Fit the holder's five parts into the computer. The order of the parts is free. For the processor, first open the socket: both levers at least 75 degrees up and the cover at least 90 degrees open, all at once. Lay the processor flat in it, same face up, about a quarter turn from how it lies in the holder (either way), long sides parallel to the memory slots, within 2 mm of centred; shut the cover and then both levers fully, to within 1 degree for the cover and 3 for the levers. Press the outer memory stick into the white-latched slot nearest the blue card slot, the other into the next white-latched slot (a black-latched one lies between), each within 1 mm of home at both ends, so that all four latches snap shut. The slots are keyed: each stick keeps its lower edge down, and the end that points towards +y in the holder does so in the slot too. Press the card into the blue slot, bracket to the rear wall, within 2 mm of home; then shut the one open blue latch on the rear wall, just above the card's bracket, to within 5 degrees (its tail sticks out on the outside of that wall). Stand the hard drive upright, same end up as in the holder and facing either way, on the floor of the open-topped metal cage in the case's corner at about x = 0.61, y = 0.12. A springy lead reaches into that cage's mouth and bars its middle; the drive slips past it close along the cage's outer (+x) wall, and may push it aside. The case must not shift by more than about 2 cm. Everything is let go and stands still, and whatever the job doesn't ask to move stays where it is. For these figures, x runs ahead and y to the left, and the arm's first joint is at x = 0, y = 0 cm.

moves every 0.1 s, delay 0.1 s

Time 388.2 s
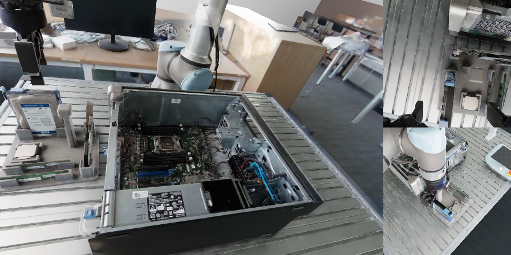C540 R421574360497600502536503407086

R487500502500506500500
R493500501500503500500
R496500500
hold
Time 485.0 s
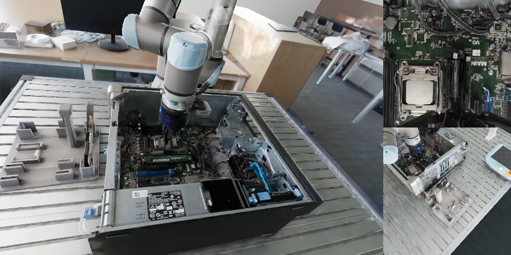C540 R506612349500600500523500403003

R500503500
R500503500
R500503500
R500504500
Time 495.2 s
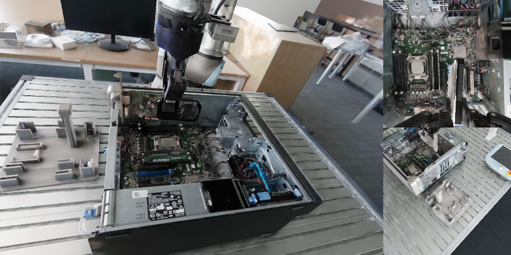C540 R503563332501600500520500402016

R502600497500496500490
R500602499
R499586500
R500570501
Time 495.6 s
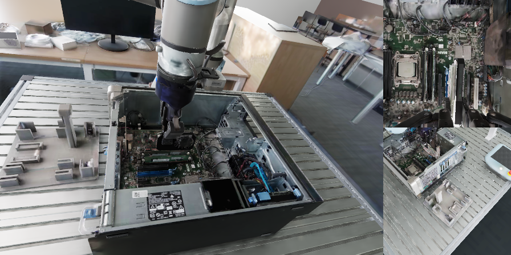C540 R504587331501600500523500403016

R500546501
R500528501
R500515501
R500507500
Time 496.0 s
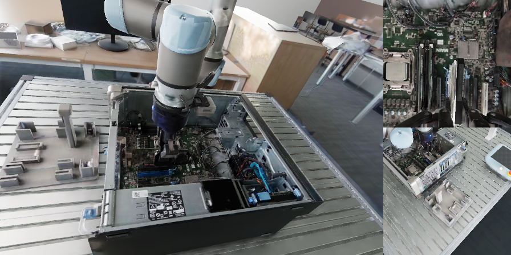C540 R504598331501600500523500403016

R500503500
hold
R499498500
R499497500
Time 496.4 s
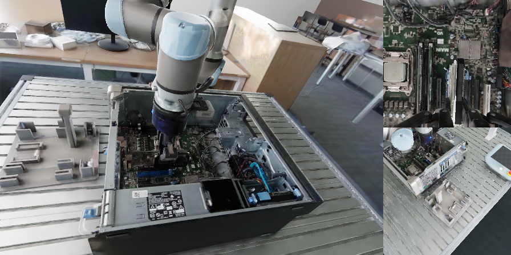C540 R504600331501600500523500403016

R499496500
R500496499
R499496499
R498496499
R497497498
R496497498
R496497498
R496496498
R496496498
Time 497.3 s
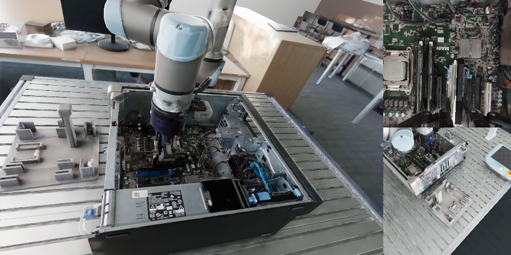C540 R503600331501600500523500403016

R497496498
R497496498
R496496497
R496496497
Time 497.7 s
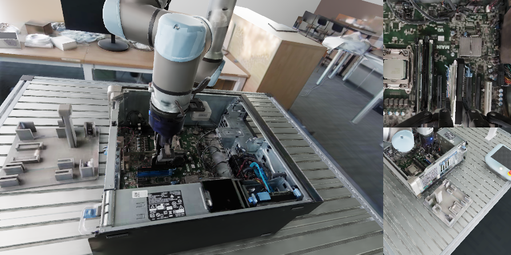C540 R502600331501600500523500403016

R496496497
R496496497
R496496497
R496497498
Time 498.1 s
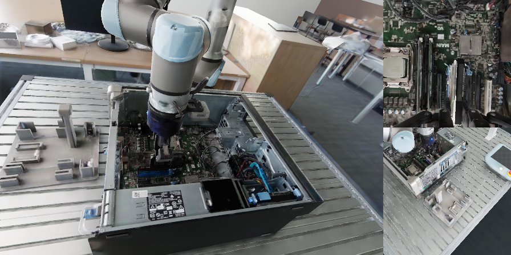C540 R501600331501600500523500403016

R497498498
R498499499
R499500499
R499500499
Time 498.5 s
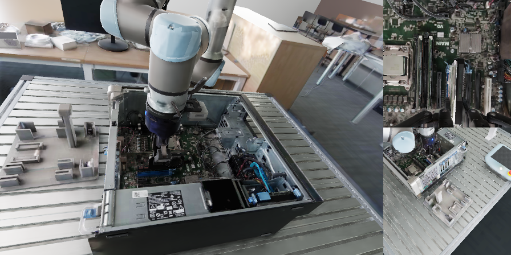C540 R500601330501600500523500403016

R500501500
R500502500
R500502500
R500502500
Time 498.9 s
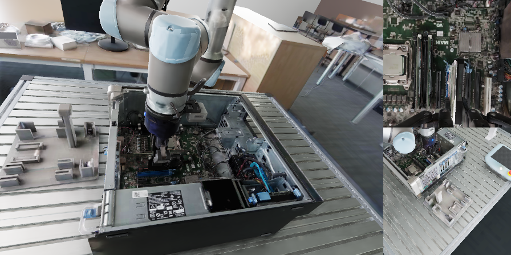C540 R500601330501600500523500403016

R500502500
R500502501
R501502501
R501502501
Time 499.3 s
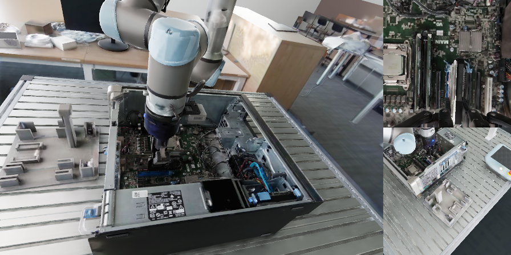C540 R500602330501600500523500403016

R501502501
R501502500
R501502500
hold
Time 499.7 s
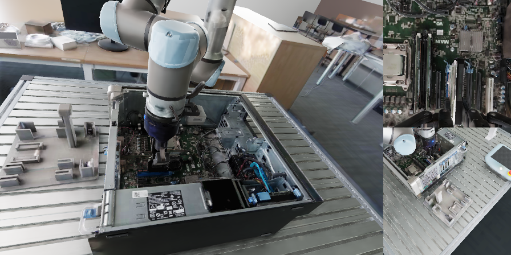C540 R500603330501600500523500403016

R501501500
R501501500
R501502500
R501502501
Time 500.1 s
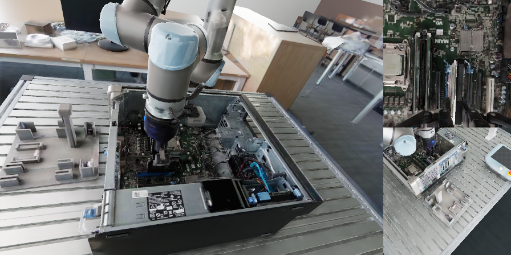C540 R500604330501600500523500403016

hold
R501501501
R501501500
R501502500
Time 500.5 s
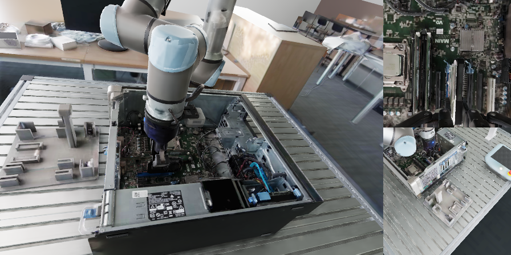C540 R500605330501600500523500403016

hold
hold
hold
hold
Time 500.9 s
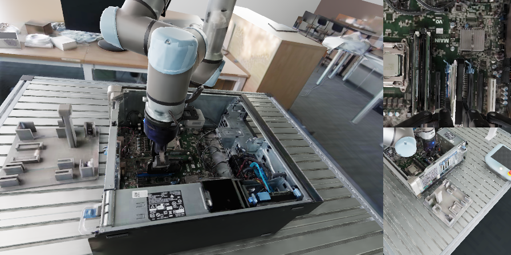C540 R500606330501600500523500403016

hold
R501500501
R501501501
hold
hold
hold
hold
hold
R500501500
hold
hold
hold
hold
R500502500
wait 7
R500501500
hold
hold
hold
hold
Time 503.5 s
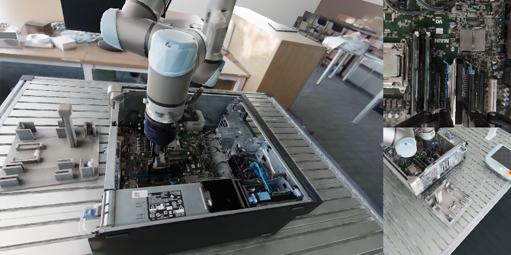C540 R500607330501600500523500403016

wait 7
R500501500
hold
hold
hold
hold
hold
hold
R500501500
hold
hold
hold
hold
hold
R500501500
hold
hold
hold
hold
R500500501500500500514
R500500501500500500513
R500500501500500500513
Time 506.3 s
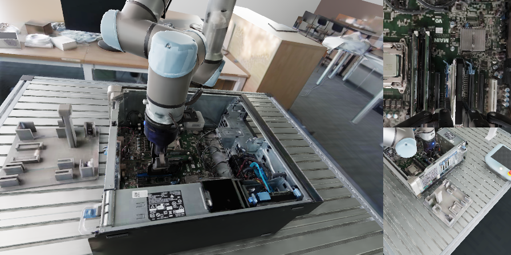C540 R500607330501600500523500403016

R500500501500500500513
R500492500500500500508
R499485500
R499475500
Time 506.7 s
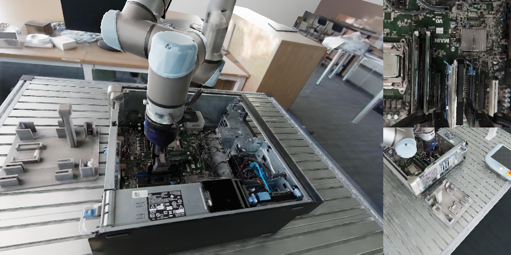C540 R500607330501600500523500403030

R499466499
R499454499500501499500
R500443499500501496500
R499431499501500493500
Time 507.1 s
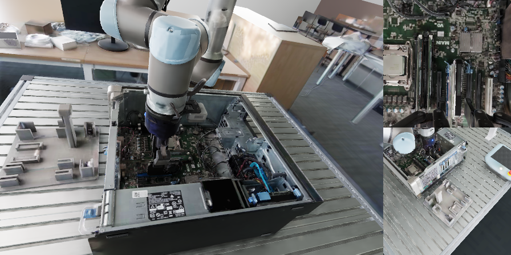C540 R500600330501600500523500403029

R498421499502500490500
R488424497503500488471
R478429495503500487471
R461444490503500486471
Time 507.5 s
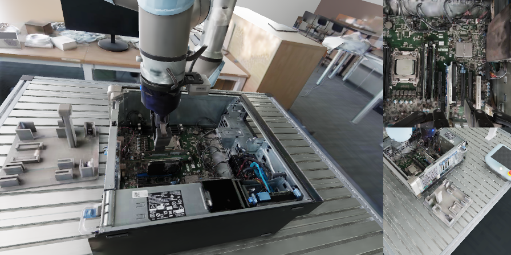C540 R499581330510600502523500403029

R446458487503500486490
R434472483503500486484
R426484481503500485500
R428494482503500486500
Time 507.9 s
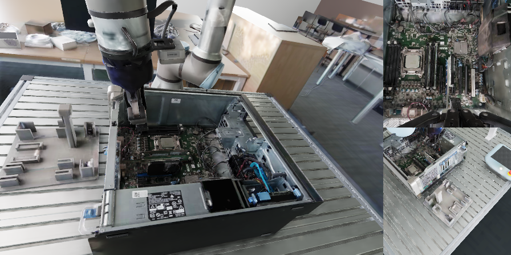C540 R486572326521598505523500403000

R433501483503500486500
R449516488502500490500
R465528492502500493500
R480534496501500496500
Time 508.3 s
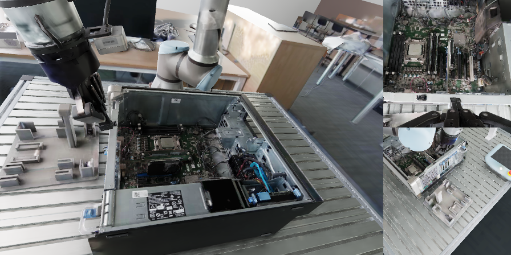C540 R472572323530595507523500403000

R491536498
R497528499
R499519500
R500510500
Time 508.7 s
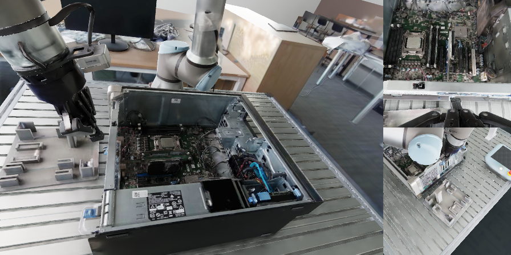C540 R469581322533594507523500403000

R500505500
R500502500
hold
hold
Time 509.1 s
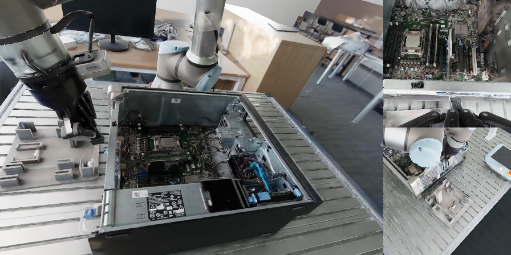C540 R469582322533594507523500403000

hold
R500505500
R501509501
R502514501
R502516501
R502517500
R501517500
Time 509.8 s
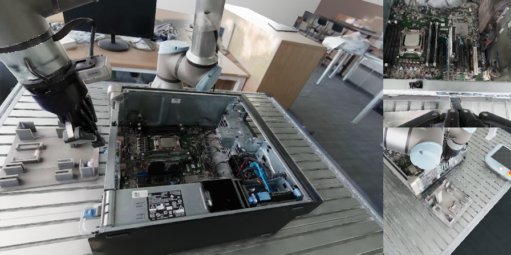C540 R469585323533594507523500403000

R501515500
R501514500
R502511500
R502509500
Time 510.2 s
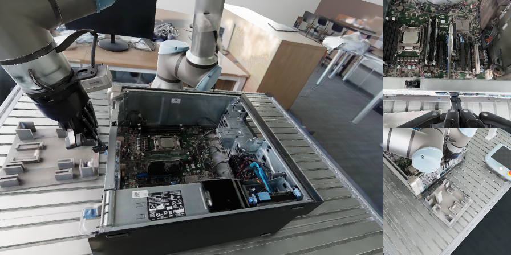C540 R469589323533594507523500403000

R503507500
R503506500
R503504501
R504503501
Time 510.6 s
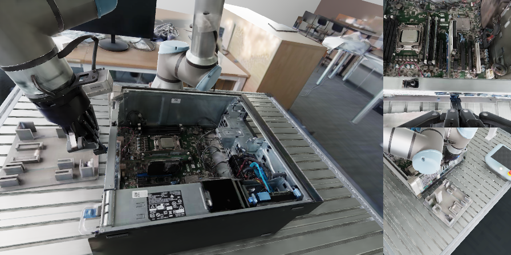C540 R469591323533594507523499403000

R503502501
R503501500
R502501500
hold
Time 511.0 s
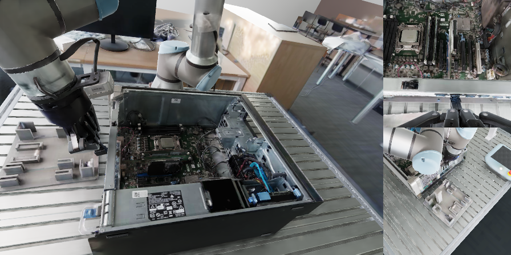C540 R470591323533594507523500403000

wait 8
R501500500
hold
hold
hold
hold
R494498499
R489496497
R485484497499500504500
R482472496498501507500
R481455496497501511540
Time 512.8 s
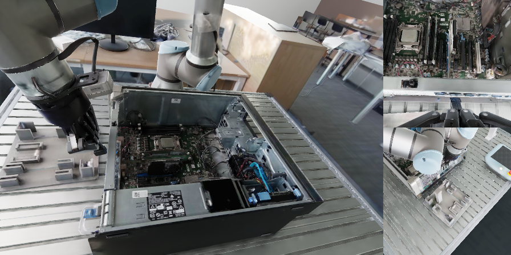C540 R469590322532594508523500403000

R481440495496501514540
R484440496496500514540
R486443496497500513540
R490458497498500509540
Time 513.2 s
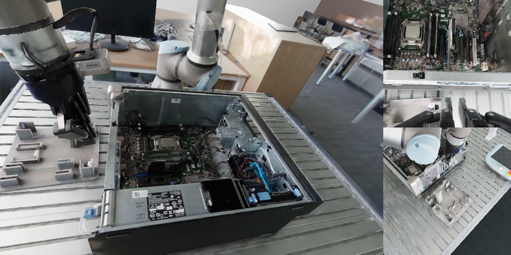C540 R464577321522598505523500403027

R493472498498500506540
R496483499499500504540
R498491499499500502540
R498494500499500501536
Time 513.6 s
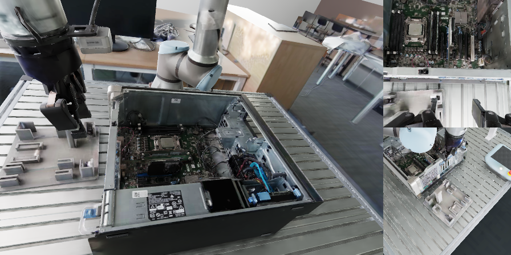C540 R463571321517598504523500403064

R499496500499500501522
R499497500500500501509
R499497500500500501506
R499498500
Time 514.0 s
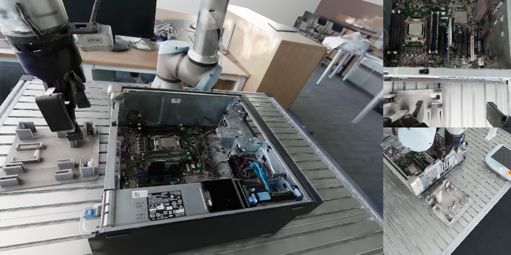C540 R463571321517599504523500403085

R499498499
R498498499
R498498499
R498498499
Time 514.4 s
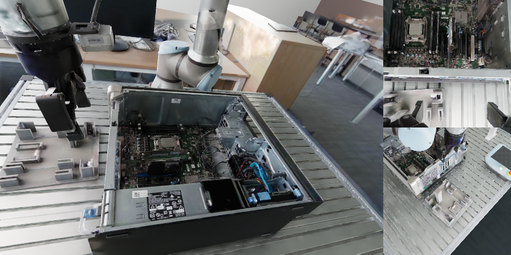C540 R463571321516599504523500403086

R499498500
R499498500
hold
hold
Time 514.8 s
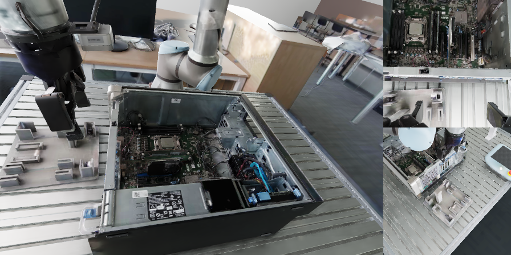C540 R463571321516599504523500403086

hold
hold
hold
hold
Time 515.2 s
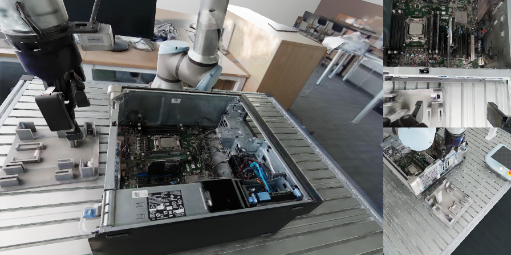C540 R463570321516599504523500403086

done
